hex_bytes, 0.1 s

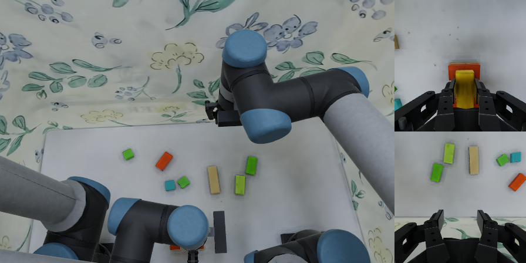R 76 711 339, 0 100 0, -100 0 -5, 50. L -25 865 58, 0 100 -1, 3 -1 -100, 26. Camera 931, -2 92 40, 100 2 0

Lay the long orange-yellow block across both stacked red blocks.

80080080080080080068C8007FA827800800800FEA
